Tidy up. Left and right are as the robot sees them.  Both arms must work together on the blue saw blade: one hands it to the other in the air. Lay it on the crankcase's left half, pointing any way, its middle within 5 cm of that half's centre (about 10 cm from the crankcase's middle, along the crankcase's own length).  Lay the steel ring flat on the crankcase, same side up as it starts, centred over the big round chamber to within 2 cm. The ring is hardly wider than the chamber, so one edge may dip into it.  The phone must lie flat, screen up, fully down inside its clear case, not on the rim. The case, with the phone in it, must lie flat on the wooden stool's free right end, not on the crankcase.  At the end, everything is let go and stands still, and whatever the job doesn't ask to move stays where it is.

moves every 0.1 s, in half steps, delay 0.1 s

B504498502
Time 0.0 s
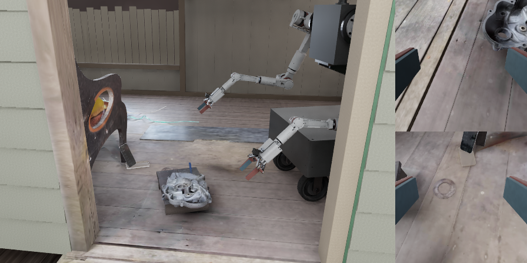C519 R500655782426566486485503599079e644614811 L546667587428568486481500598078e691616607 E500548

R501502506 L496498501 B509496506
R501502508 L496498501 B513495509
R501502506 B517493510
B518493512
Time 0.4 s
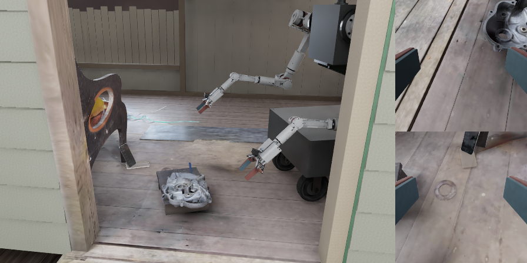C519 R497655780426566486484503599079e642614811 L545667586428568486480500598078e690616608 E500548

B518493512
B518493512
B518493512
B518492512
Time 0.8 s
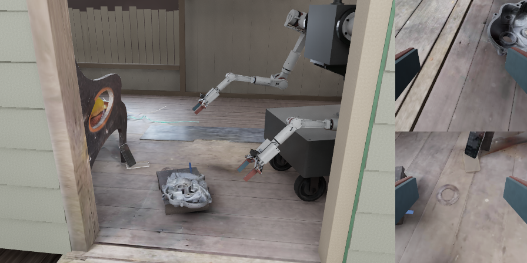C519 R491655777427566484482503598079e635614810 L543667584429568484478500598078e688616609 E500548

B518492512
B518492512
B518493512
B518493512
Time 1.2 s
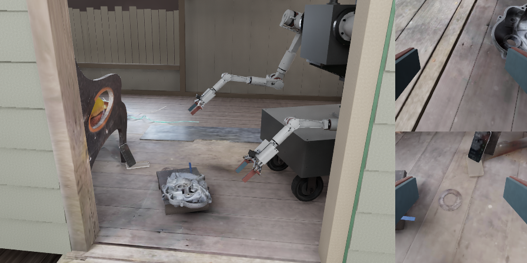C519 R485655773427566483480503598079e628614810 L541667581429568482476500597078e686616610 E500548

B518493512
B518492512
B518492512
B513494509
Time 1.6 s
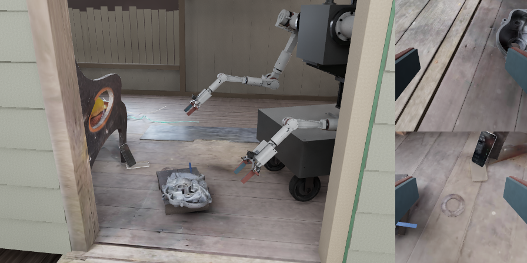C519 R479655770428566481477503597079e621614810 L540667579429568481474500597078e683616610 E500548

B508496505
hold
hold
hold
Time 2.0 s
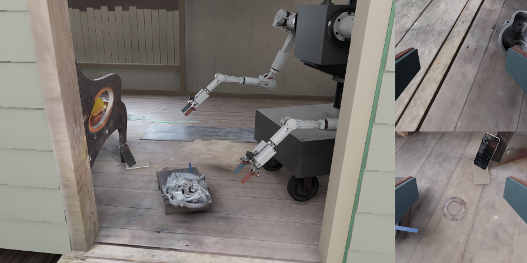C519 R476655768428566480476503597079e617614809 L539667578430568480473500596078e682616611 E500548

hold
R498502500e499500498
R496508501505496497500e491498494
R491518504510494494500e480496489
R485524503512492495500e473494483
R484530500515486491500e466492477
R482536500517482488500e457490473
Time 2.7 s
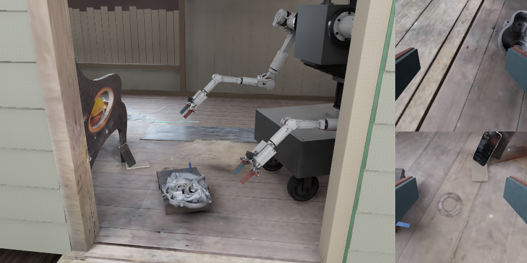C519 R474659769432571481470497595079e613613807 L539667578430568480473500596078e682616611 E500548

R479536493517480488500e452486470
R483538486518476486500e448484467
R489538479518470484500e445480466
R492534467516466485500e443476463
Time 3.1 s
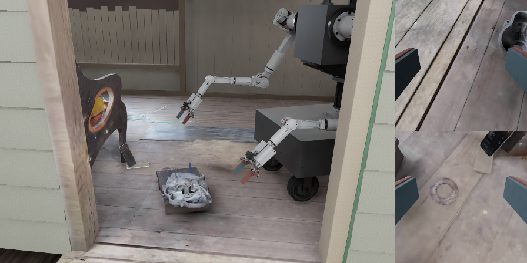C519 R471667768442579482455488589079e604611801 L539667578430568480473500596078e682616611 E500548

R498532458514464485500e442472461
R505526448513460482500e440468461
R509520438509456482500e440464461
R515512432506454485500e444462461
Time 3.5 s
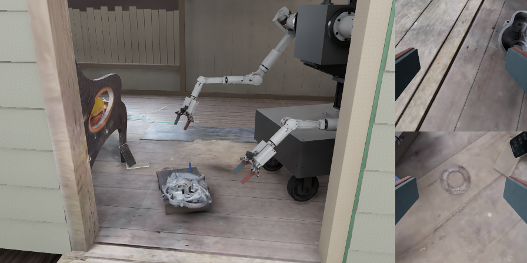C519 R471675758461589476426485566079e590603792 L539667578430568480473500596078e682616611 E500548

R520504427503454486500e449462463
R525498424501452488500e449458463
R527490422498452489500e455458466
R531486425498456491500e458458469
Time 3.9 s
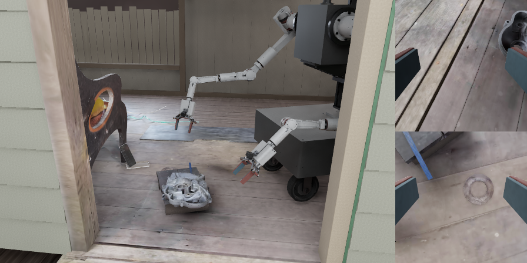C519 R477676743481593468406492533079e579595785 L539667578430568480473500596078e682616611 E500548

R530480429496458493500e463462473
R532480436496462493500e467464475
R528480445495468495500e474468479
R523482456495472497500e479474485
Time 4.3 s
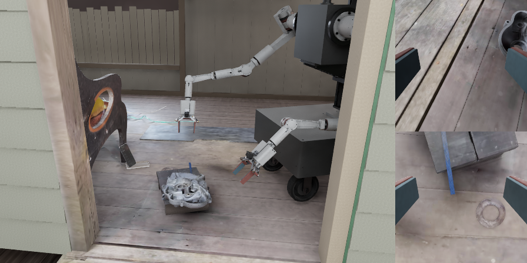C519 R484673729497593463400498503079e571587779 L539667578430568480473500596078e682616611 E500548

R516486467497480497500e484480488
R509492482498490500500e492490492
R504496493e499498498
hold
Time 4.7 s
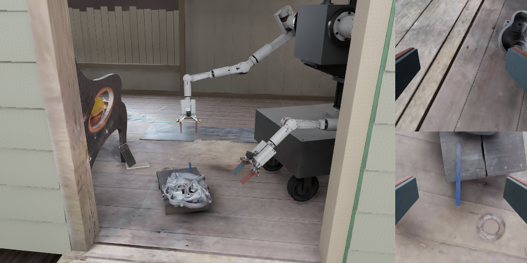C519 R487670723503592461400499490079e568583777 L539667578430568480473500596078e682616611 E500548

hold
hold
hold
R500512500498500500460
R501524504496500499460
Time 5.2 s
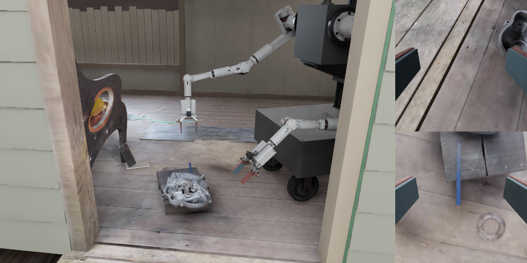C519 R487671723503592461401499490074e569584777 L539667578430568480473500596078e682616611 E500548

R503526505496500499470
R501526506496500499490
R501528504
R503528505496500499500
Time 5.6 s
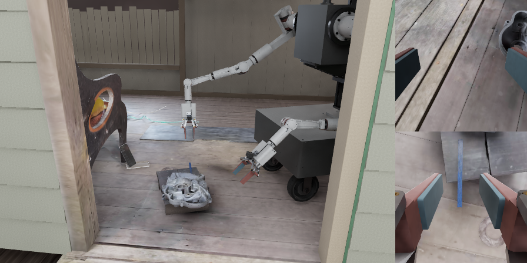C519 R488677723504591458401499490037e567583779 L539667578430568480473500596078e682616611 E500548

R501526504494500499500
R501518504
R501516504498502500500
R501524504496500499500
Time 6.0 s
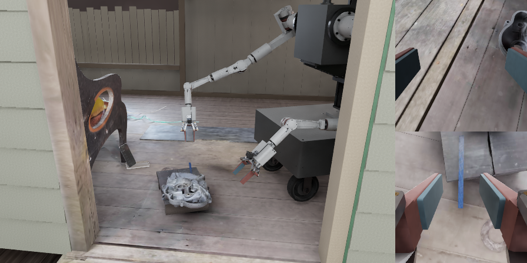C519 R488682724504590456401500490038e565581782 L539667578430568480473500596078e682616611 E500548

R501526506494500499500
R499524506
R498526508496500499500
R501524506494500499500
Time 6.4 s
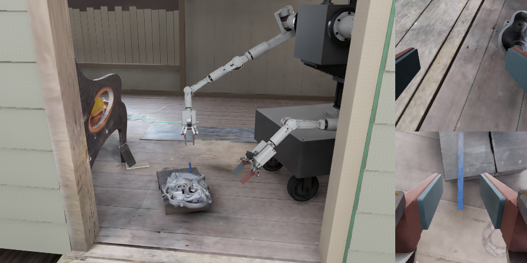C519 R488687725505588453401500490038e560577787 L539666578430568480473500596078e682617611 E500548

R501530506e488508514 Le499520498
R502518507
R499520504498500501500
R501524504494500501500 L500494500
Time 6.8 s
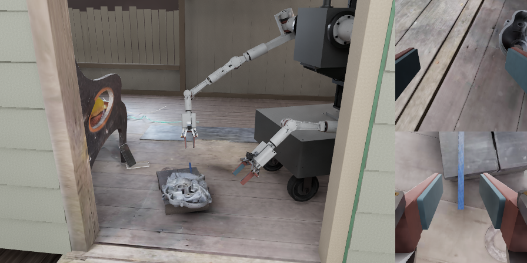C519 R488692726504587450400499491038e557578789 L539668578430568480472500596078e682621611 E500548

R502530507e507548506 L500494500e496538493
R499532506496500499500e509554504
R499530504 L500494500
R501532506496500499500 L500492500
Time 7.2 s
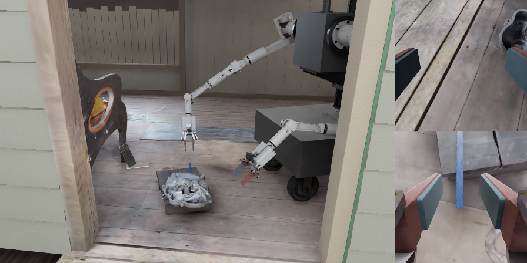C519 R488697727504585447400499491038e558585791 L539668578430568480473500596078e681626610 E500548

R501530504494500499500 L500488500
R501522504 L500488500
R499520504498502501500 L500486500
R499526504496500501500 L502484500
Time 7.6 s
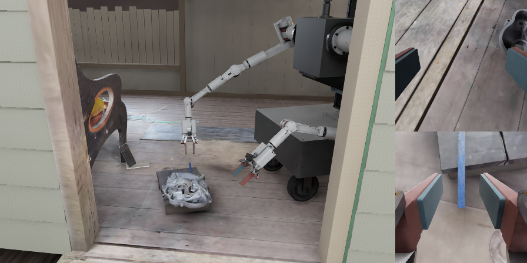C519 R488702728505583445400499491038e558591793 L539669578429568480473500596078e680632609 E500548

R502530507e503542503 L502486500
R501532506496500499500e508550502 L498492501
R501530504494502499500 L500494500
R501530506 L502490500
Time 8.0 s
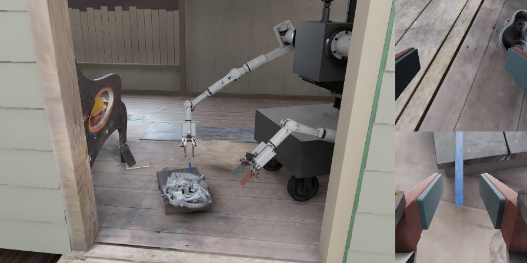C519 R487707729504582442400499491038e558596794 L539668578430568480472500596078e679637608 E500548

R501528504496500499500 L502488500
R501522502 L500488500
R498518500 L500488500
R501516496 L502486500
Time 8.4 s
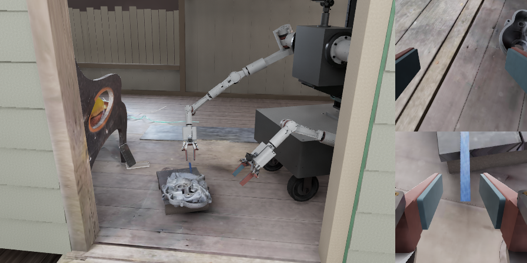C519 R489713729505580440400500491038e557602795 L538668578429568480472500596078e677643607 E500548

R499518494 L500490500
R501516494 L502490500
R500514492498500501500 L500494500
R501512494 L500492500
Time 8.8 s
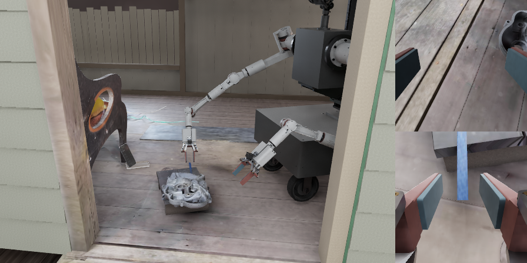C519 R488716729504580440400499492038e557604795 L538668578429568480473500596078e676645606 E500548

R501512496e500506484 L500492500
R501512496e502514484
R503508497e502510482
R500510498
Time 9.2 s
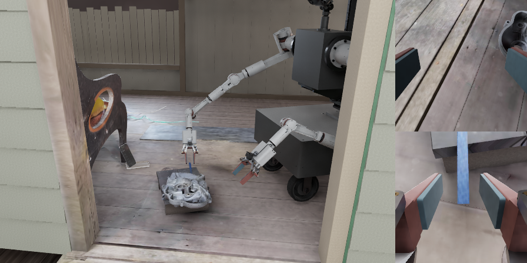C519 R488718728504579439400499492038e557605794 L538667578429568480473500596078e675646606 E500548

R500510498
R499510496e500510484
R501510496e500506482
R503510497
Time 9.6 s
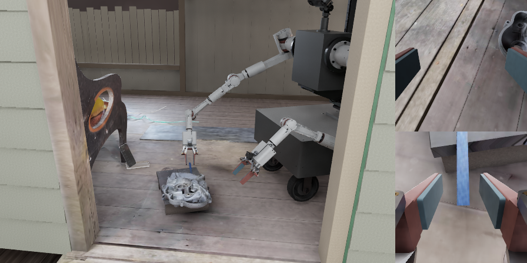C519 R488719727504579439400499492038e557607793 L539667578429568480472500596078e675648606 E500548

R502514500
R499508496
R501508496e501520494
R499508496
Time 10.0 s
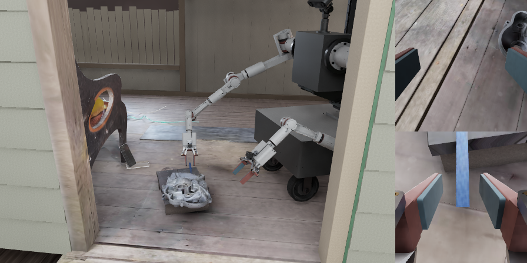C519 R488721726504580439400499492038e556607790 L539667578430568480472500596078e674649606 E500548

R500506498
hold
Re502510499
Re502512500
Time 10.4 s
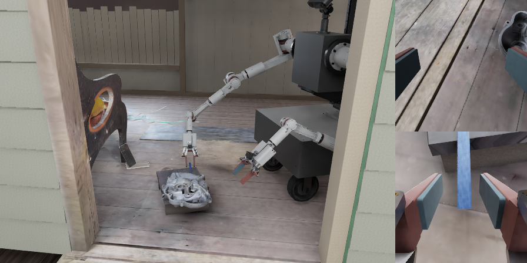C519 R489722726504580440400499492038e557608789 L539667578430568480472500596078e674649605 E500548

Re502512500
Re502512500
R500500500500500500469
R500500500500500500469
R500502500500500500480
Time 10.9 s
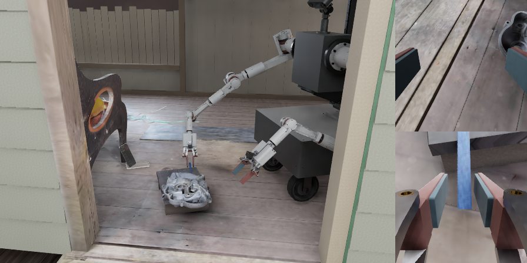C519 R489722726504580439400499492019e557608789 L539667578430568480472500596078e674649605 E500548

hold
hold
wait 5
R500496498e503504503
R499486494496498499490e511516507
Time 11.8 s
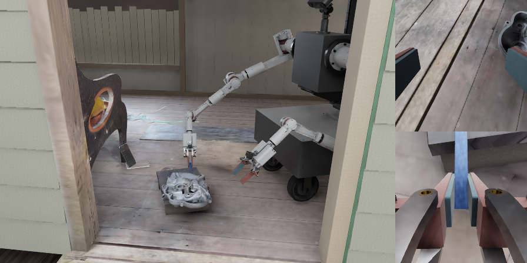C519 R489722726504580440400499492011e557608789 L539667578430568480472500596078e674649605 E500548

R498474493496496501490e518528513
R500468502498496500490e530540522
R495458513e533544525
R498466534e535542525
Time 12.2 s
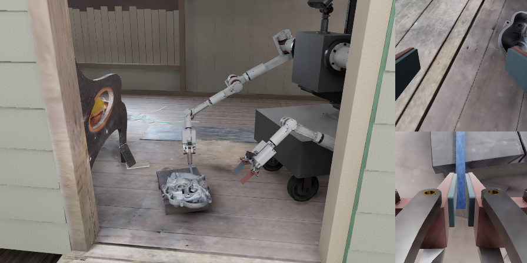C519 R488715724506577437401499490004e561614791 L539667578430568480472500596078e674649605 E500548

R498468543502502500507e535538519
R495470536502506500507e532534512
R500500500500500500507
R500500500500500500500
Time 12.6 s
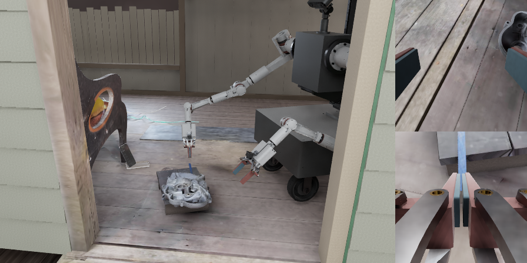C519 R488709731505578438400499491002e567621796 L539667578430568480472500596078e674649605 E500548

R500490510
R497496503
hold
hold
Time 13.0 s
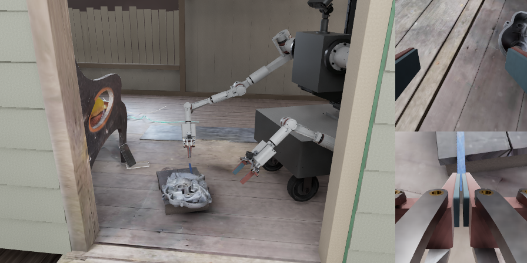C519 R488708731505579438400499491002e567621795 L539667578430568480472500596078e674649605 E500548

hold
R499508494500500500536
R501518488500498500536
R503522486500498500524
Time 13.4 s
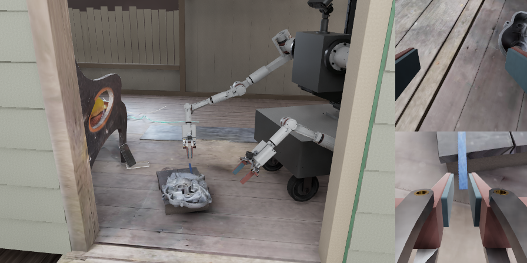C519 R488710731506579438400500491024e566620795 L539667578430568480472500596078e674649605 E500548

R499518487500498500506
R501516488
R498510489
R500510492
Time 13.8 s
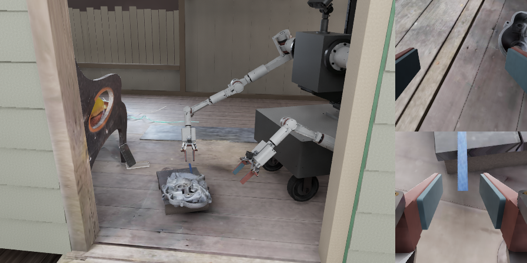C519 R488715729506579439401500489038e562616794 L539667578430568480472500596078e674649605 E500548

R500508492
R500508492
R500508492
R502506492
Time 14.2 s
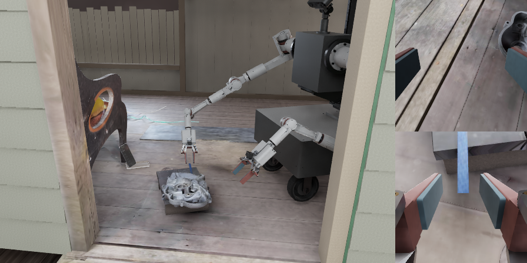C519 R488717727506579439401500489038e559612793 L539667578430568480472500596078e674649605 E500548

R500504492
R501506494e486478490
R501506494
R499506494
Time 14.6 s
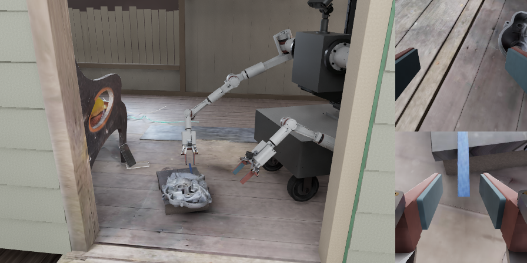C519 R488719726506579439401499489038e556607792 L539667578430568480472500596078e674649605 E500548

R499506496
R499508496e505510487
R501508494e506508483
R501510494
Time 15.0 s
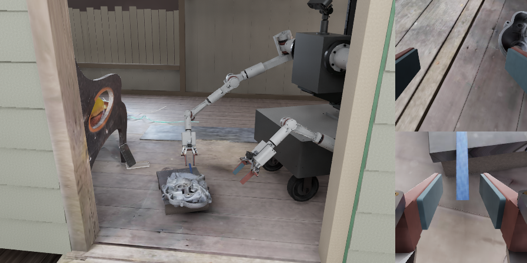C519 R488720725506579439401499490038e555608790 L539667578430568480472500596078e673651605 E500548

R501510496
R499508496e504510484
R501506494e506514485
R501508496e503512486
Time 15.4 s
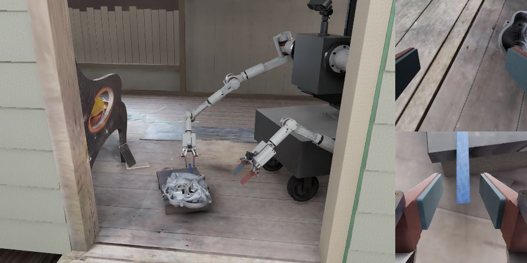C519 R488721724506579439401499490038e556609789 L539667578430568480472500596078e673652605 E500548

R502506500
R501506502
hold
hold
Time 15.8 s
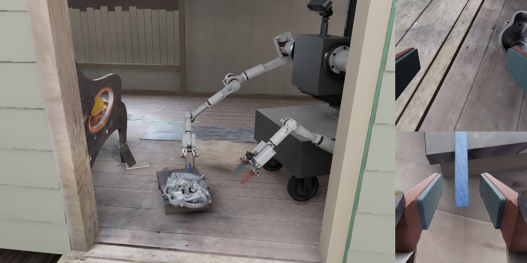C519 R488722723506579439401499489038e556611788 L539667578430568480472500596078e672653605 E500548

hold
hold
R500500500500500500468
R500500500500500500468
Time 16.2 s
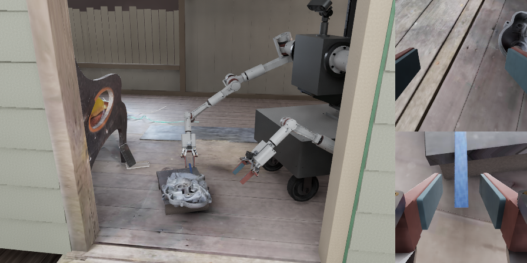C519 R488721723506579439401499489032e556611788 L539667578430568480472500596078e672653605 E500548

R500502500500500500480
hold
hold
hold
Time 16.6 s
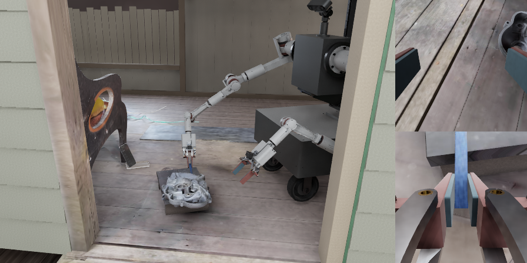C519 R488721723506579438401500490011e556611788 L539667578430568480472500596078e672653605 E500548

hold
hold
hold
hold
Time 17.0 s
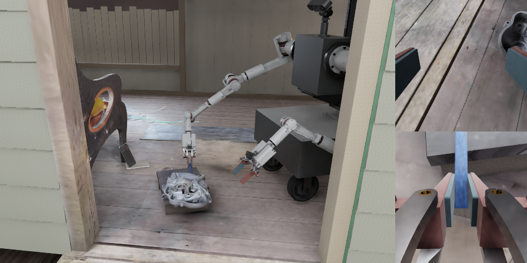C519 R488721723506579438401500489011e556611788 L539667578430568480472500596078e672653605 E500548

hold
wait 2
R500496498e503506503
R502486492498498500490e510516509
R502474492496496499490e515524514
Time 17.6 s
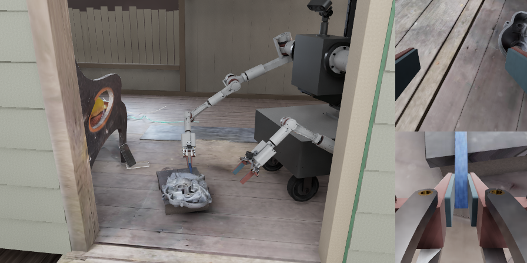C519 R488720722507579438401500489011e557612788 L539667578430568480472500596078e672653605 E500548

R498462500496498499490e524536520
R502468519e532544530
R499464531e535542527
R493462537500504502490e534536521
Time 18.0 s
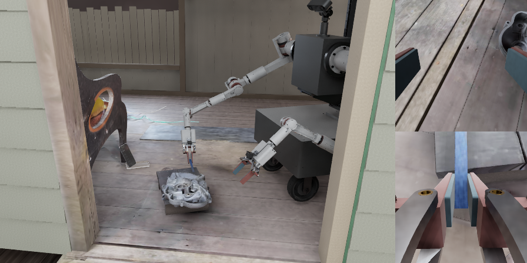C519 R489713723509578438401500486011e562620792 L539667577430568480472500596078e672653605 E500548

R493468535501506502490e531534518
R498482524e518520513
R500494510e505506505
hold
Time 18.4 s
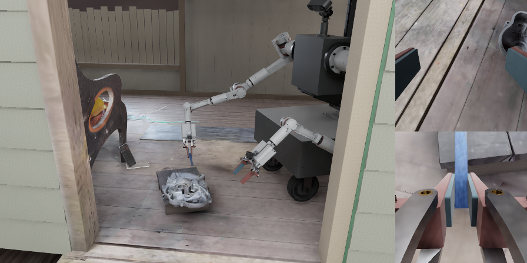C519 R488708729506578438401499488011e567625796 L539667578430568480472500596078e672653605 E500548

hold
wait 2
R500496490e501500496
R507482465502498500490e503502488
R519466431503494503490e509506482
